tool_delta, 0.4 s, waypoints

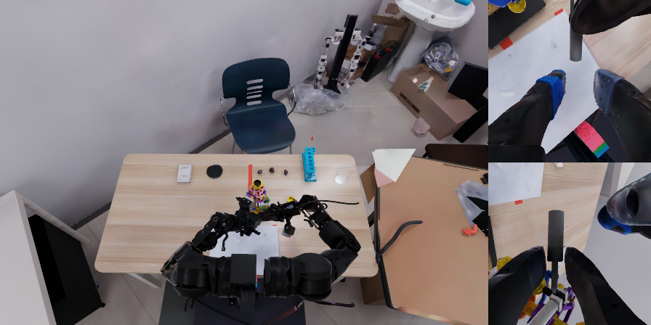R 52 1073 408, -87 48 -9, -46 -87 -16, 10. L 18 1050 376, 54 80 27, 76 -33 -56, 22. Camera 1249, -1 85 53, 100 2 0

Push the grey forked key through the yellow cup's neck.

R500500500500501499490 L500501485501501500502
